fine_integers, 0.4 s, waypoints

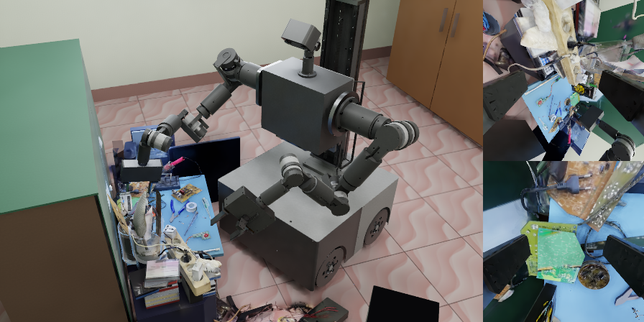R 569 -443 82, 8 -26 -96, -88 43 -19, 82. L 580 89 222, 55 -50 -67, 50 -45 74, 86. Base. Camera 1393 989 1324, -58 -58 -56, -71 71 0
56851,-44337,8182,15888,-26029,4134,8247,57992,8937,22175,21383,9500,4142,8600,0,0,0

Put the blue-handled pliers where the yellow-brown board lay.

48400,-33528,7115,15864,-27190,89,5059,57996,8956,22182,21391,9495,4153,8600,-1,0,-5
